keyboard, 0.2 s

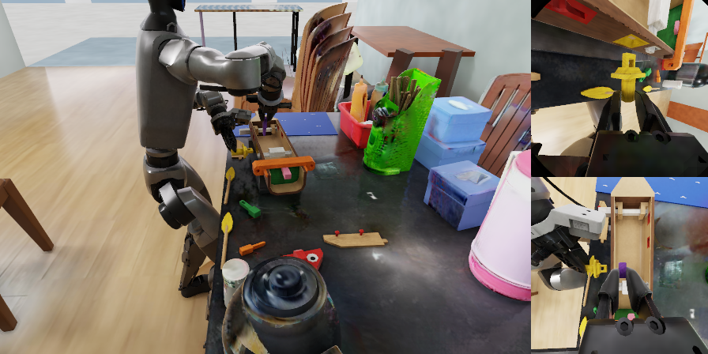R 0 350 841, -12 86 49, 98 4 18, 9. L -88 437 830, 39 68 -62, 13 -71 -69, 18. Camera 519, 0 54 84, 100 0 0

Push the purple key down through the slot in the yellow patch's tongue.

R> x9 L> d4 r1 e1 x18
